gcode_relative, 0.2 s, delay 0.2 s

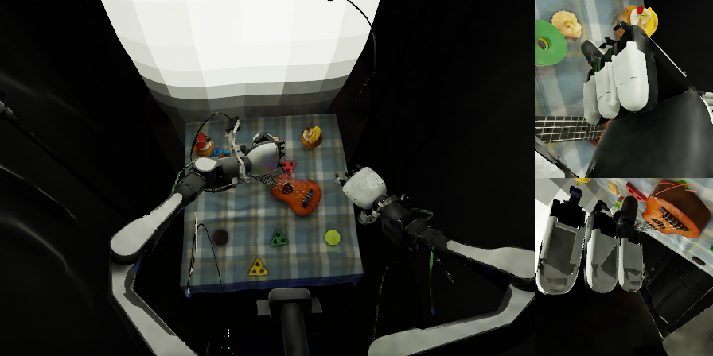R 403 -220 67, 2 42 -91, -87 -44 -22, 93, tips 37 135 71, 40 13 87, 26 79 3, 39 82 -12, 57 74 -22. L 586 36 58, 56 3 -83, 4 -100 0, 66, tips 20 -118 83, 22 -29 90, 19 -76 14, 35 -76 4, 52 -75 -7. Camera 71 33 1095, 37 -2 -93, -6 -100 -1

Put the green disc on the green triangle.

T2 G91 G1 X0.0 Y-0.5 Z0.1 A0.2 B0.0 C-0.3 S63.0
